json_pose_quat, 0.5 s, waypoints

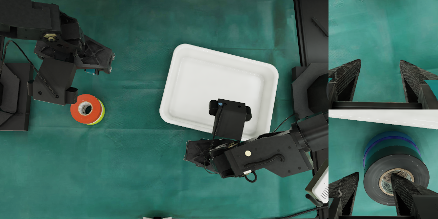R -154 -137 54, 0 0 -100, -17 -98 0, 35. L 58 173 109, 0 1 -100, 20 98 1, 42. Camera -137 3 676, 16 -3 -99, 1 -100 3
{"right": {"position": [-0.154, -0.137, 0.054], "rotation": [0.002, 0.996, -0.087, 0.000], "gripper": 0.035}, "left": {"position": [0.058, 0.173, 0.109], "rotation": [0.000, 0.098, 0.995, 0.006], "gripper": 0.042}}

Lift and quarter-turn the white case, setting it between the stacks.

{"right": {"position": [-0.145, -0.151, 0.100], "rotation": [-0.016, 0.996, -0.091, -0.010], "gripper": 0.046}, "left": {"position": [0.068, 0.096, 0.115], "rotation": [0.001, 0.107, 0.994, -0.003], "gripper": 0.043}}
